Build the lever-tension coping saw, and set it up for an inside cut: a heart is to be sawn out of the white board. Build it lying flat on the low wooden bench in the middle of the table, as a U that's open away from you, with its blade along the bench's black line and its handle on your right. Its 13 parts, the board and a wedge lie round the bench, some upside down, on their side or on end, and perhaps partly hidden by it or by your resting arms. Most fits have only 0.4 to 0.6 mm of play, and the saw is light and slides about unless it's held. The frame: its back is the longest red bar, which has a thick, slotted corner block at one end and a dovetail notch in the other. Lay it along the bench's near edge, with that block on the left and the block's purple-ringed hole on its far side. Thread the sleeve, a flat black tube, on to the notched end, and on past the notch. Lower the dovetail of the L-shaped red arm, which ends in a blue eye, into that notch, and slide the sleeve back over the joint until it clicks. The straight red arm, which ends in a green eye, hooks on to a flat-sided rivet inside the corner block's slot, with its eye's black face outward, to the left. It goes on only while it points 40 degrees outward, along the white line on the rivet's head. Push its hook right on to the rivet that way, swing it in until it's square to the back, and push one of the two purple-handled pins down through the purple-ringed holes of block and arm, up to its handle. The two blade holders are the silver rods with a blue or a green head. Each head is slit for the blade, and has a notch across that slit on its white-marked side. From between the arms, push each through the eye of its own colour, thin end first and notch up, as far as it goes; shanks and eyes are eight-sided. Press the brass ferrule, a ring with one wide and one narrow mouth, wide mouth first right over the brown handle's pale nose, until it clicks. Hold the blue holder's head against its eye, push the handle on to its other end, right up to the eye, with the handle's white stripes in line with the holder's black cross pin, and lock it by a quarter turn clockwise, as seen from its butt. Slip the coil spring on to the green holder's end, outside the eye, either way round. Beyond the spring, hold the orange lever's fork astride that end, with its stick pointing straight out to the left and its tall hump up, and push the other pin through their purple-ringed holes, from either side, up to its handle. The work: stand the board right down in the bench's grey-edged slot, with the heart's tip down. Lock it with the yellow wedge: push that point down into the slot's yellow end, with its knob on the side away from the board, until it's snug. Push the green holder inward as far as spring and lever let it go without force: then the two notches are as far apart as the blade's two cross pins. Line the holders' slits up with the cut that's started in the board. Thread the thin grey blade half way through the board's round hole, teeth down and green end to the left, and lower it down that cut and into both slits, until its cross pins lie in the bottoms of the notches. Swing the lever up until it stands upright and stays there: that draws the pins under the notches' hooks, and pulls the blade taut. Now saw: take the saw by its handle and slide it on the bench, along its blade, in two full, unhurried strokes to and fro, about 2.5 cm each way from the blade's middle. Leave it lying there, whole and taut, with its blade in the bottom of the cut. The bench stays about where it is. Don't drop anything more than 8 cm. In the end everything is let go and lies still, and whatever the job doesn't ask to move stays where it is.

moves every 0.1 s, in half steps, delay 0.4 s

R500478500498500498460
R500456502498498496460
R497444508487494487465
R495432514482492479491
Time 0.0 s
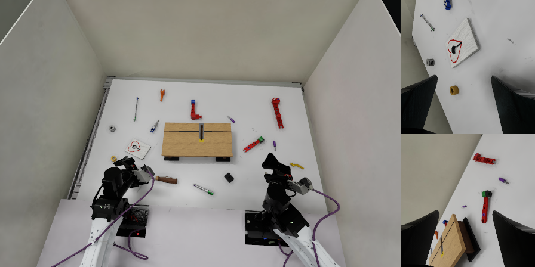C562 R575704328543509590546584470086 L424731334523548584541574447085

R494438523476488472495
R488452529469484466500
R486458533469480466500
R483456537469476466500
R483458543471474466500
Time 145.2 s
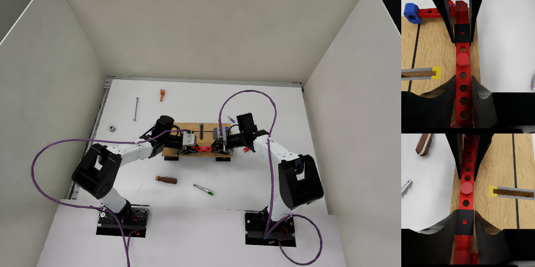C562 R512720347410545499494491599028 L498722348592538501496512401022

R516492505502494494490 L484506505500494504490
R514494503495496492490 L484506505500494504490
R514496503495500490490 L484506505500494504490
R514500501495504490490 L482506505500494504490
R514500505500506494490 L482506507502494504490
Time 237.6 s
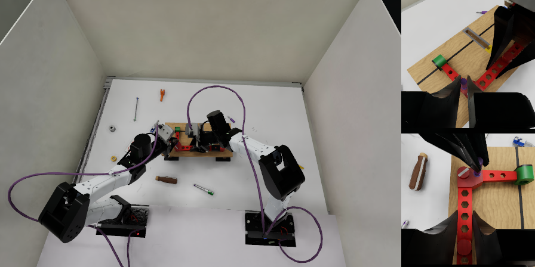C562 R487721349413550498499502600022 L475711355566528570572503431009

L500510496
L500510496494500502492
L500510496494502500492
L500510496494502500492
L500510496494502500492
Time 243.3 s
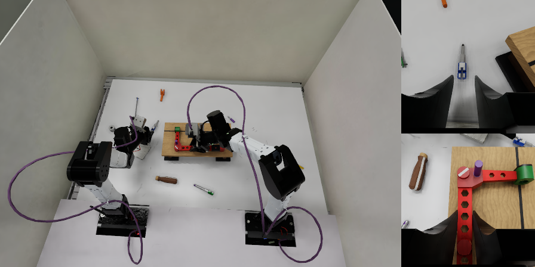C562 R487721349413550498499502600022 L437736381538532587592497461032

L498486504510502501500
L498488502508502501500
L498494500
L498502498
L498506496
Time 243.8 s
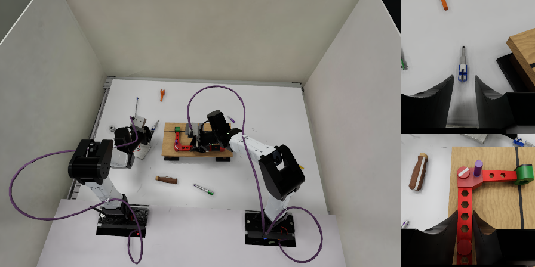C562 R487721349413550498499502600022 L437734382538529588592499460032

L500506496
L500506496
L500504498
hold
hold
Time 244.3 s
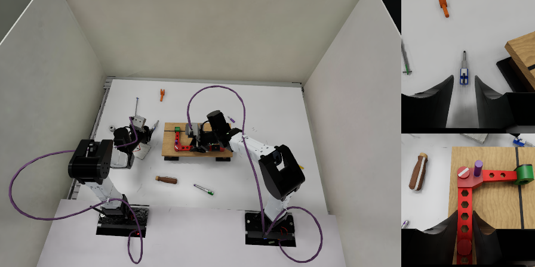C562 R487721349413550498499502600022 L437733382539526588591501459032

L500506504
L503510508
L503516514
L505516520
L508510527506498500500
L509502535510498499500
L509490537512496499500
L509486537512496499500
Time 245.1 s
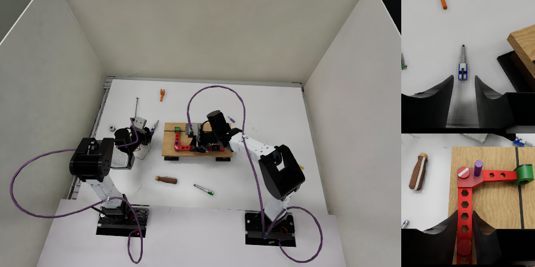C562 R487721349413550498499502600022 L437738381539530587591499459032

L510488531510496499500
L510492531508496499500
L508496529506496500500
L508500527
L508502524
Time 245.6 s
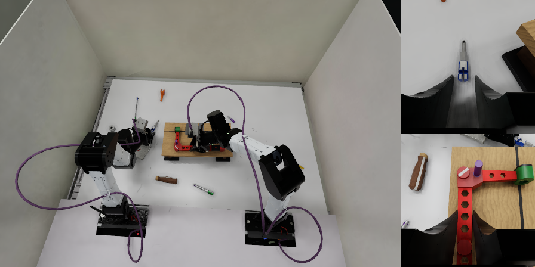C562 R487721349413550498499502600022 L437742383539529587591499459032

L507502518
L505502514
L505502510
L505502510
L505502510
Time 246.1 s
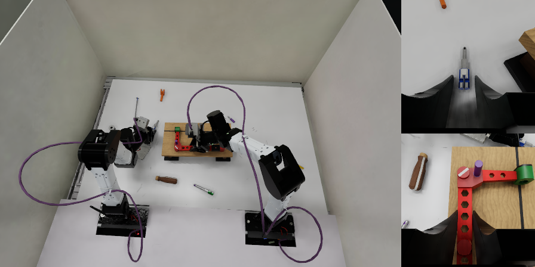C562 R487721349413550498499502600022 L438742386539526588591501459032

L505502510
L500502506498498498475
L498502502498498498475
L498502500498500498482
L500502500498500498492
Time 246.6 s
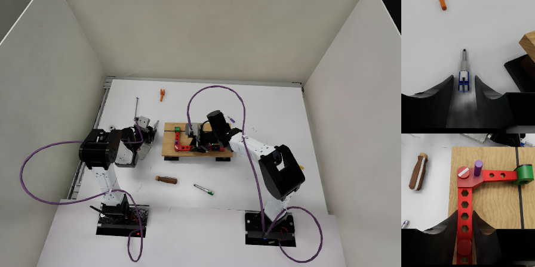C562 R487721349413550498499502600022 L439742387538526589592502460032

L498502500498500498492
L500502498500500500492
hold
hold
hold
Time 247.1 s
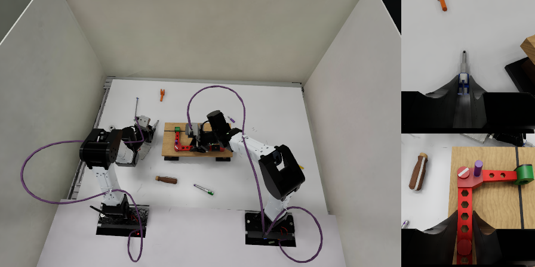C562 R487721349413550498499502600022 L439742388538526589592501460016

hold
R500500500500500500514 L500496500
R498498500 L500490500
R498498500500500500513 L500482500
R493488492 L500476500
R497480490 L500468500
R501474490 L500458500
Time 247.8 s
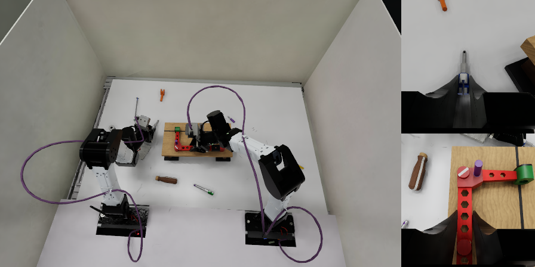C562 R487722349414550498499502600028 L439742388538526589592501460016

R507462489 L500446504
R515450489 L500436506
R523432486 L499424508508500499490
R527414484 L499418510508500499490
R531402486494508498500 L499404508508500499490
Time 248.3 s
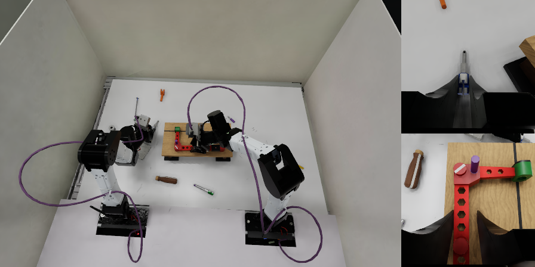C562 R488723350414551499500501600035 L439741387538529588592500460016

R527390488494516496500 L498394506508500499490
R521396490491534491500 L498380496508500499490
R524410494485550485500 L497372486
R528426496481564481500 L524372474502514502490
R530434500481572481500 L550374466500528502490
